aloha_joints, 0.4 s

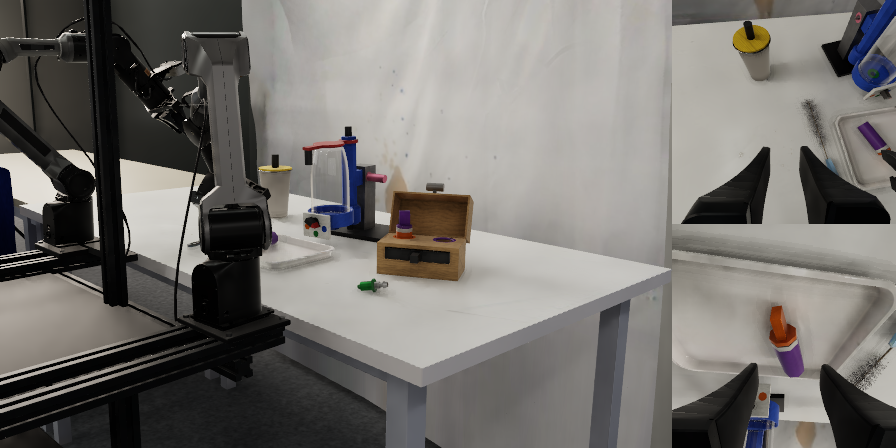R joints 58 110 -71 -36 41 -103, 258 50 73, 48 10 -87, -21 98 0, 51. L joints -7 48 -46 -2 49 2, 245 278 248, 67 -4 -74, -9 -100 -3, 25. Camera -523 -1103 349, 65 73 -20, 75 -66 0
[-0.126, 0.845, -0.798, -0.026, 0.862, 0.028, 0.25, 1.014, 1.927, -1.246, -0.625, 0.718, -1.805, 0.51]

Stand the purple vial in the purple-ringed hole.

[-0.126, 0.845, -0.798, -0.026, 0.862, 0.028, 0.26, 0.971, 2.000, -1.235, -0.681, 0.620, -1.753, 0.51]
